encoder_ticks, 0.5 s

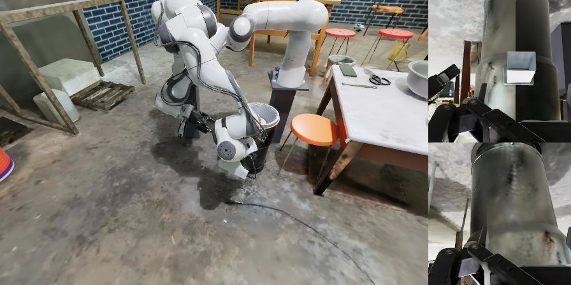R joints 14 77 18 -80 17 121 -144, 381 58 265, -68 26 -69, -42 -90 7, 88. L joints -85 91 34 -50 -17 80 -156, 260 -107 320, -7 85 -53, -100 -10 -2, 87. Camera 1082 -33 984, -72 -7 -69, -9 100 0
2209,2925,2248,1138,2242,3419,414,88,1078,3088,2438,1475,1850,2953,272,87

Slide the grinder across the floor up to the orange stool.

2209,2925,2249,1138,2242,3419,414,88,1074,3083,2437,1462,1852,2960,274,87
